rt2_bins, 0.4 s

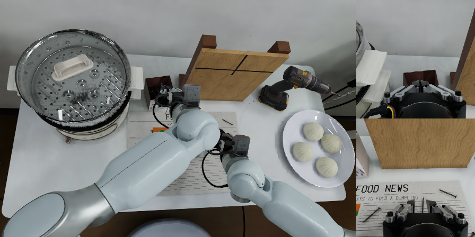R 555 -107 38, 69 -2 -73, -5 -100 -2, 27. L 672 86 136, 72 16 -68, 14 -99 -8, 5. Camera 304 196 864, 33 -20 -92, -7 -98 18

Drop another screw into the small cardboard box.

0 126 127 117 126 131 125 173 136 129 119 123 127 137 255
